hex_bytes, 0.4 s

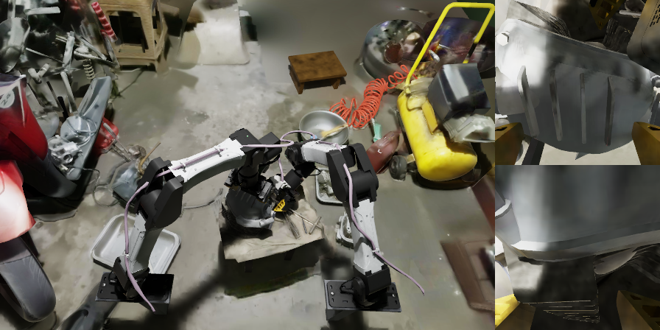R 98 941 488, -64 62 -45, -57 1 82, 58. L 16 836 465, 2 100 1, 89 -1 -45, 80. Camera 985, 1 83 56, 100 -2 0

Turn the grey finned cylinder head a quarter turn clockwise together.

8018048048008008006267F180F8C883179A7F1293
